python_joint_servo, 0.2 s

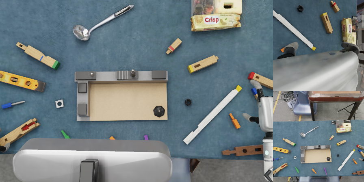R joints 6 -69 5 -89 -83 82 -4, 345 -417 187, 48 34 -81, 87 -7 49, 106, tips 1 72 142, -5 164 144, -17 78 93, -35 75 87, -51 83 81. L joints -23 -70 20 -116 35 90 17, 217 443 72, 18 -29 -94, 84 54 -1, 50, tips 0 85 128, 19 128 152, 18 80 75, 34 84 73, 51 87 68. Camera 226 -42 1136, 15 0 -99, 0 -100 0
right.servo_j([0.099, -1.197, 0.088, -1.560, -1.454, 1.435, -0.078])
right.gripper.move(0.106)
right.move_thumb(0.001, 0.072, 0.142)
right.move_index(-0.005, 0.164, 0.144)
right.move_middle(-0.017, 0.078, 0.093)
right.move_ring(-0.035, 0.075, 0.087)
right.move_little(-0.051, 0.083, 0.081)
left.servo_j([-0.403, -1.229, 0.358, -2.023, 0.615, 1.574, 0.299])
left.gripper.move(0.050)
left.move_thumb(0.000, 0.085, 0.128)
left.move_index(0.019, 0.128, 0.152)
left.move_middle(0.018, 0.080, 0.075)
left.move_ring(0.034, 0.084, 0.073)
left.move_little(0.051, 0.087, 0.068)

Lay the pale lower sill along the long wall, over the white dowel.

left.servo_j([-0.397, -1.231, 0.358, -2.018, 0.615, 1.578, 0.299])
left.gripper.move(0.056)
